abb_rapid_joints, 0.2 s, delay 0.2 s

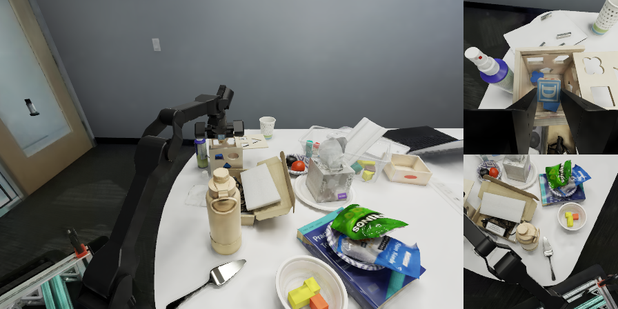R joints 21 139 131 -45 -15 -20, 552 266 177, 44 46 -77, 72 -69 1, 25. Camera 38 -328 573, 59 61 -52, 70 -71 -4
MoveAbsJ [21.5,139.0,131.0,-44.9,-15.2,-19.7], vmax, fine, tool0;
g_MoveTo 24.8;

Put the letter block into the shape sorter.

MoveAbsJ [21.9,141.5,129.6,-40.6,-15.1,-19.2], vmax, fine, tool0;
g_MoveTo 0.0;
